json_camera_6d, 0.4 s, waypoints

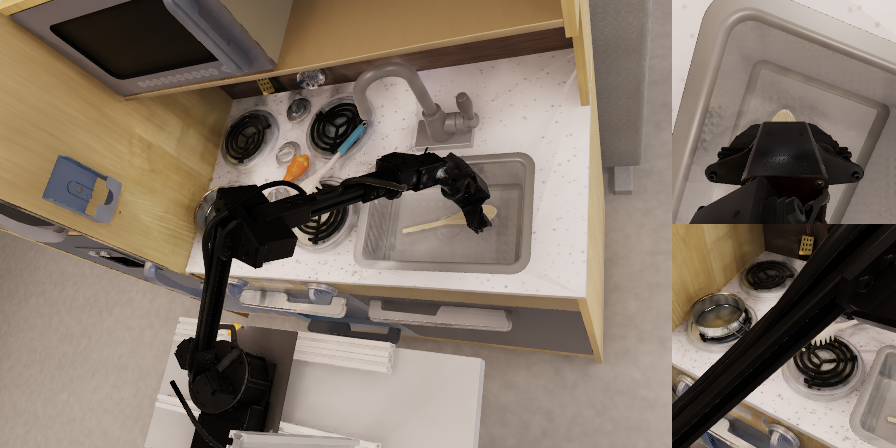R 224 -20 808, 60 35 72, 11 86 -50, 43. Camera 767, -46 -36 -81
{"arm": {"position": [0.224, -0.020, 0.808], "rotation": [0.794, -0.378, -0.476, 0.108, 0.858, -0.502], "gripper": 0.043}}

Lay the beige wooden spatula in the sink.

{"arm": {"position": [0.188, -0.030, 0.784], "rotation": [0.799, -0.379, -0.466, 0.116, 0.859, -0.499], "gripper": 0.039}}
